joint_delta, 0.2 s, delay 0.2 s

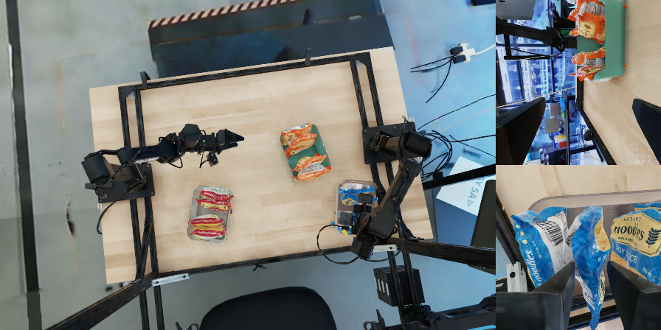R joints 59 101 77 -71 1 75, -253 -303 112, 8 -4 -100, 96 -27 9, 27. L joints 20 83 26 40 21 95, 68 68 155, -5 -96 -29, 0 29 -96, 79. Camera -209 74 1448, 15 -2 -99, -15 -99 0

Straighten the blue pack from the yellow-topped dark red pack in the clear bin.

R495466560432494498533 L500500500500500500501
